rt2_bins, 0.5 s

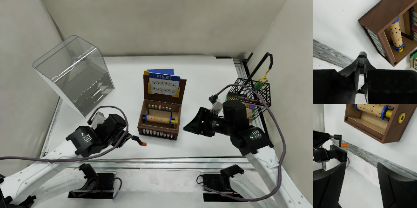R 185 -131 221, 45 68 -58, 14 -69 -71, 56. L 171 137 165, 51 -13 -85, 68 -55 49, 8. Camera -80 2 882, 50 1 -87, 1 -100 -1

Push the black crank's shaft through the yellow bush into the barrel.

0 128 128 128 128 128 128 92 144 79 141 135 100 93 255
